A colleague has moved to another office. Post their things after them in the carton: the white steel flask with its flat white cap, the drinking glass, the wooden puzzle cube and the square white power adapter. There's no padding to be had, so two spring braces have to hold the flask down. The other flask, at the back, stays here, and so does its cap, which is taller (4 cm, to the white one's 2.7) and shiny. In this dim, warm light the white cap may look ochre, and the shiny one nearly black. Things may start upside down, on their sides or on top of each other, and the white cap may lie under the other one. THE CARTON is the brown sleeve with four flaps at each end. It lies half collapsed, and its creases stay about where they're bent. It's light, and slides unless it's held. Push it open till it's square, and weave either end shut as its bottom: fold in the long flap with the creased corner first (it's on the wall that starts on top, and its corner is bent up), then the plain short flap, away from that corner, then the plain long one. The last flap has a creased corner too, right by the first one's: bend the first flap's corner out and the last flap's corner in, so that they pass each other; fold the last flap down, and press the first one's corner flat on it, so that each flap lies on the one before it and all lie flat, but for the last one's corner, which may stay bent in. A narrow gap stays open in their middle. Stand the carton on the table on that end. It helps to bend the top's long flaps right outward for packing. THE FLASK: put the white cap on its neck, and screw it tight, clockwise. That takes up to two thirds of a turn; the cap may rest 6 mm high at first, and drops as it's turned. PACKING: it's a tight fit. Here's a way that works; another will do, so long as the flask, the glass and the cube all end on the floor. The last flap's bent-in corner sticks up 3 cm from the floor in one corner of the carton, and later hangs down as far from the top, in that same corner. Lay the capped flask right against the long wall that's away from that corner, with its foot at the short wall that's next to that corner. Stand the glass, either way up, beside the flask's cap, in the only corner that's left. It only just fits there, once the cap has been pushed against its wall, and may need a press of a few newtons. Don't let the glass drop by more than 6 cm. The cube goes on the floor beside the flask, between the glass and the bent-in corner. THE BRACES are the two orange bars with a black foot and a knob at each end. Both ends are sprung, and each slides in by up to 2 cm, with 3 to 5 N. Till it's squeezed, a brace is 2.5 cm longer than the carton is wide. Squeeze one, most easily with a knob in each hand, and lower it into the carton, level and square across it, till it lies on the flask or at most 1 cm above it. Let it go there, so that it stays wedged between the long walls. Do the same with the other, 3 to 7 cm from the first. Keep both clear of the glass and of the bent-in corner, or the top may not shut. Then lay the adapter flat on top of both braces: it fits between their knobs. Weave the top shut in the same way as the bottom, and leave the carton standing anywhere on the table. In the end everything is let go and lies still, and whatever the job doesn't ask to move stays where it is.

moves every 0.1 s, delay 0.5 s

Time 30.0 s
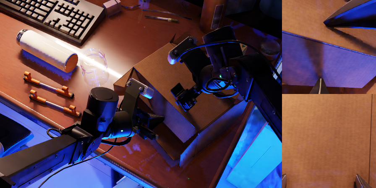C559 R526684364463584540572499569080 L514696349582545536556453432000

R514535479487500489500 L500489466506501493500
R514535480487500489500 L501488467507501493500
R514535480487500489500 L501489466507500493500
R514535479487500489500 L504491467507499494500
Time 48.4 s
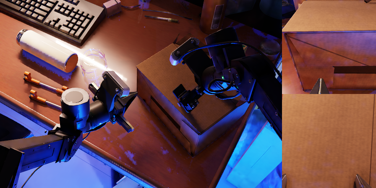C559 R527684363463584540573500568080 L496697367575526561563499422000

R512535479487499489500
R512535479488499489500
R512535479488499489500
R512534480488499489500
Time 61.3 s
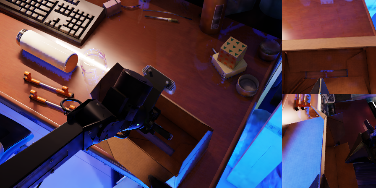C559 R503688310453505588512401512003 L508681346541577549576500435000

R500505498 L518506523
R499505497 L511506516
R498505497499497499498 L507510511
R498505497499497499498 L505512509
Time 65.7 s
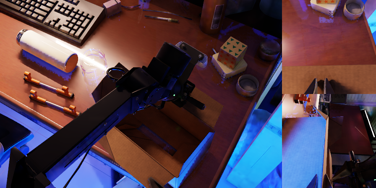C559 R503692309453500588496400498014 L524683364541577550578499438020

R519486483500505508540 L470484512497485494500
R517485486500504509540 L473488510497487495500
R523479493498506513528 L471490511497487494500
R529472497496508518516 L469491512497486494500
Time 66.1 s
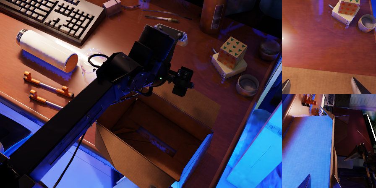C559 R504694305451502587493400499023 L515674369536575555588492453076

R527475500495508517505 L473493511498488494500
R528481505494508516500 L472495512498487494500
R531484509494508516500 L470497513497486493500
R529486509494508516500 L472499512497488494500
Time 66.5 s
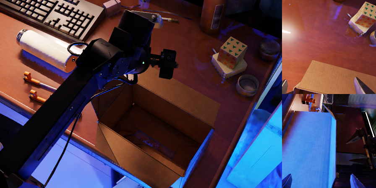C559 R510691298452501588496400499073 L504668374530575558594485470080

R529489513494507516500 L470501513497488494500
R530491517494507516500 L470504513497487493500
R528492516494506515500 L472505512497488493500
R526494517494505515500 L470508513497488494500
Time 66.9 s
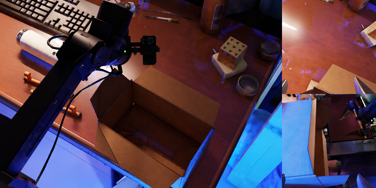C559 R519684297459498591514401504083 L492666379525575561597478487080

R527496521494505515500 L470508514498488493500
R526498521494505514500 L470510514498488493500
R525499522494504515500 L470513515498488493500
R525499525494505515500 L471514516498488493500
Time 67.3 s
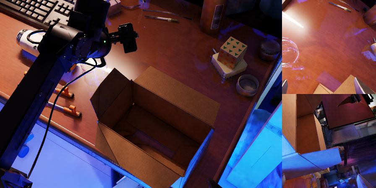C559 R531680302468497595532406508083 L480667385520576562596471505080

R524498526495505516500 L471517516497488493500
R523497527496504517500 L471520516497487493500
R522496528497504517500 L471521516497488493500
R522495529498504517500 L471521516498488493500
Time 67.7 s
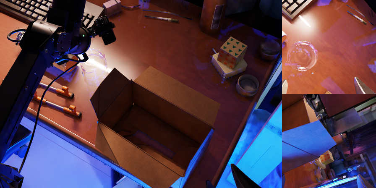C559 R541680309475500597546412512083 L467669389515577562591465522080

R513490519501503513500 L482515511498492496500
R512489520502503513500 L483515511498492496500
R517492526501505514500 L480519513498491494500
R522494532500506516500 L473526514497489493500
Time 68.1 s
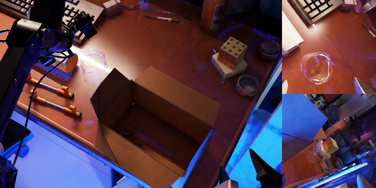C559 R551684319481507598559421517083 L454675394510578562583459538080

R513489521503504512500 L480519511498492495500
R511490522503503512500 L484518511499492495500
R515494529502505513500 L484520513499491494500
R520497535501506515500 L479527515498489493500
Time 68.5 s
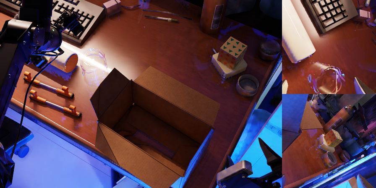C559 R557688327485512598570431519083 L446681399507579560575456549080

R512492523503504511500 L483520510498492495500
R510493523503504511500 L488519510499492495500
R512498529502505512500 L489521512499491494500
R517502534501507514500 L487530513497489492500
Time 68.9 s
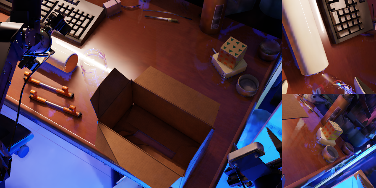C559 R563691335489516598579442519083 L437688402504581558565454560080

R515502535501507515500 L489522508497492494500
R512504535501507515500 L495510503499496497500
R511504534501507514500 L502501501
R509506534500507514500 L503500502
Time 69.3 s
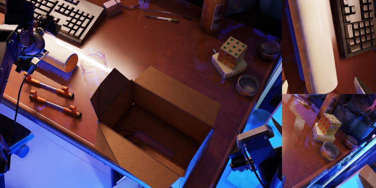C559 R568695344492519598587454517083 L430696406502582557554452569080

R507507533500507514500 L503498502
R506510529500506513500 L503498502
R506503519501505509500 L502498502
R504500516502505508500 L502498502
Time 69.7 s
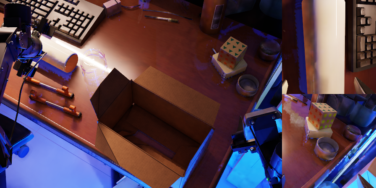C559 R573702356496524597594469512083 L426703408501584554545451575080

R502499516502504507500 L503498502
R501501516502504507500 L503498502
R502499514502504506500 L502498502
R502497512503504505500 L502499501
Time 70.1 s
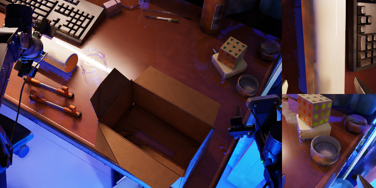C559 R574709366498529596599485507083 L426703408501584554545451575080

R503495510503504504500 L502500501
R502494510503504503500 L502500501
R502494510503503503500 L502499501
R502495510503503503500 L503499501
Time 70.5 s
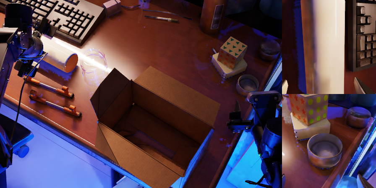C559 R574713371498531595600493504083 L426703408501584554545451575080

R503495508503503502500 L502499501
R503492506504503501500 L502499501
R504490505504502501500 L502499501
R503489505505502500500 L502499501
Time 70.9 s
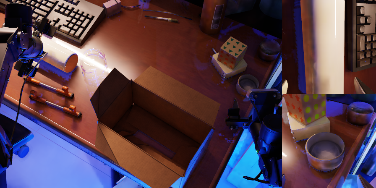C559 R574715373499532595600498502083 L426703408501584554545451575080

R503489505505502500500 L502499501
R504488505505502500500 L502499501
R504487505505502500500 L502499501
R504487505505502500500 L503499501
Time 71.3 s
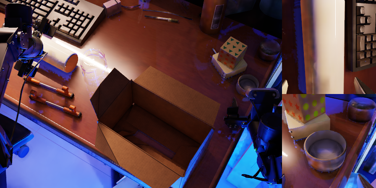C559 R574717374499534594600500501083 L426703408501584554545451575080

R504487505505502500500 L502499501
R504487505505502500500 L502499501
R504487505505502500500 L501499501
R503488504504502500500 L502499501
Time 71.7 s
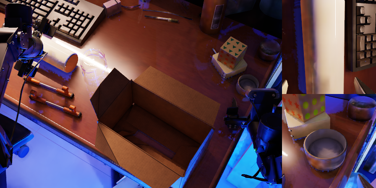C559 R574718374499534594600500501083 L426703408501584554545451575080

R502492503503501500500 L502499501
R501495502
R501497501
R501497501
R501497501
R500497501
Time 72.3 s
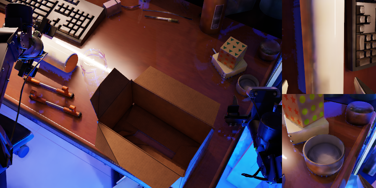C559 R574715375500531595600500500083 L427703408501584554545451575080

R500497501
R500497501
R501497501
R501497501
R500497501
R500498501
R500497501
R501497501
R500500512 L500509509
R500502524 L501518517501500501500
R500507527 L501529518
R500511524 L500533515
R499509514 L499521508
R499506509 L498516504
R499505509 L498514504
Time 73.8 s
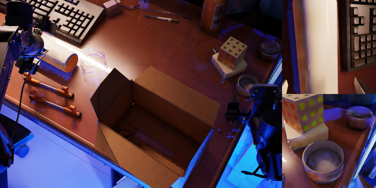C559 R574714378500529596600500500083 L427702411501582557545449573080

R500504507500500500460 L498513502498500500460
R500504502500500500460 L498511499497500500460
R500503500500500500460 L499507498498500500460
R500501500500500500460 L499506498498500500460
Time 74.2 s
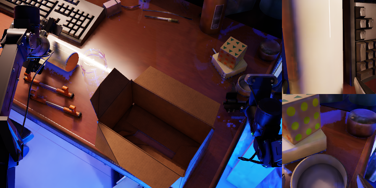C559 R575716386501529596600500499083 L428710417502582557546449573080

R500501500500500500460 L499506498499499500460
R500501500500500500460 L499506498498499500460
L499506498
L499506498
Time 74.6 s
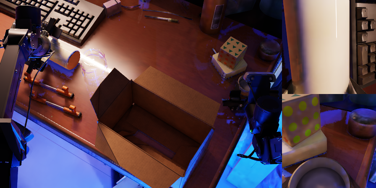C559 R575717388501529596600500499059 L428712418501582557546449573065

L499506498
L499506497
R500494497 L499499494
R500487494 L499492491
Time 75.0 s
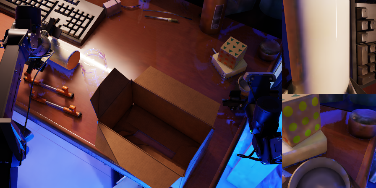C559 R575717388501529596600500499059 L428712418502582557546449573065

R500482491 L499487489
R500478492 L499481490
R500485495 L499482496
R499493498 L499487500
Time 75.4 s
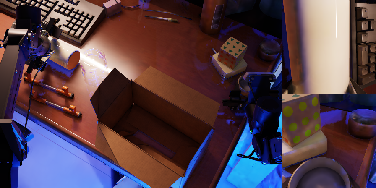C559 R575717388501529596600500499059 L428712418501582557546449573065

R499498499 L499493501
R499497499 L499494501
R499497500 L499493502
R499497500 L499493502
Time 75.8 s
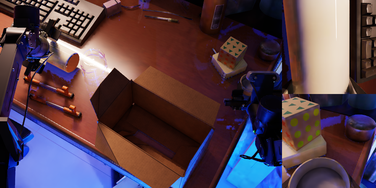C559 R575712386501529596600500499059 L428710414501584554546452575065

R499496500 L499493502
R499496500 L499494502
R499496500 L498494501
R499496500 L499494502
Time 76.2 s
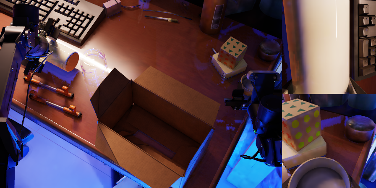C559 R575712385501530595600500499059 L428709414501584554546452575065

R500496500 L499494502
R500497500 L499493502
L498495502
L498494502
L499493503
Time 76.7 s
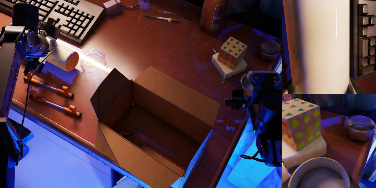C559 R575712385501530595600500499059 L428709414501584553546452575065

L499493503
L498493503
L499493503
L499493503
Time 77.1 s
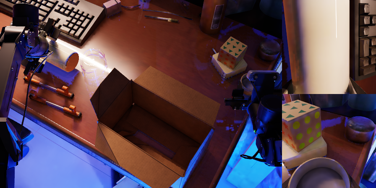C559 R575711385501530595600500499059 L428709413501585553546452575065

L499493503
L498493503
L499493503
L499493503
L499494502
L499494502
L498495502
L499494502
L499495502
L499497501
L499497501
L498496501
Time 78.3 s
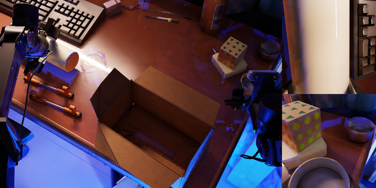C559 R575711385501529596600500499059 L428709414501584554546452575065

L499495502
L499494502
R499498499496502507490 L499498502
R498496498492505513490 L499501502
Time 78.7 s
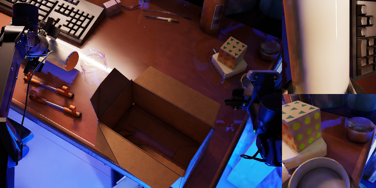C559 R575711385501529596600500499059 L428708414501584554546452575065

R497495498490507518490 L499503502
R496497497489507519490 L500502502502500501490
R497499495489507519490 L500501503
R497499495489507519490 L500501503
R496498495488507519490 L499500502
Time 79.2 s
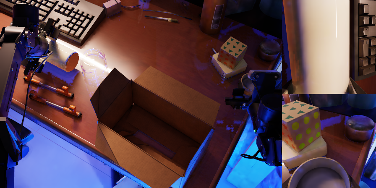C559 R575710385501532595600505497059 L428709413501585553546452575065

R495498495488507519490
R496499495488507519490 L499499500500500501514
R496499494488507519490 L500499500500500501509
R496499494488507518490 L499499500500500501508
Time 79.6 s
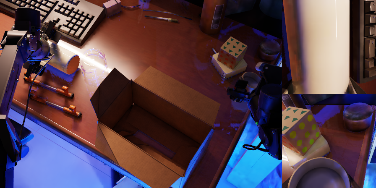C559 R574708384501543590596526486059 L428712413501584554546452574065

R497498494488508518490
R497498494488508519490 L499503500499500500500
R497498494488507519490 L500505501499500499500
R497498494488507519490 L500509501
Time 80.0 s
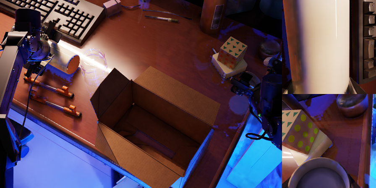C559 R572706382499554584585544473059 L428712414501584555546451574069

R497498493487507518490 L501516500496501498500
R497499493487508518490 L501516500496501497500
R497500493488508519490 L501516499496501497500
R497501493488508519490 L500513498497500498500
